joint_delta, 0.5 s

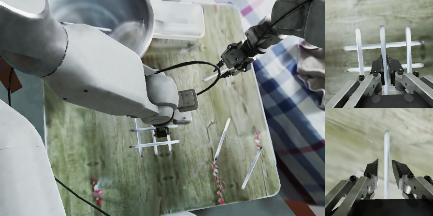R joints 24 63 -113 56 39 19 -47, 506 -223 14, -11 23 -97, 89 46 0, 26. L joints -25 -73 106 -100 -80 28 -3, 332 -20 23, 1 -26 -97, -100 -8 1, 7. Camera 151 197 848, 27 -26 -93, -7 -97 25

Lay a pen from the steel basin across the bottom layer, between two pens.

R495502501493500504501499 L491489515501488486496493
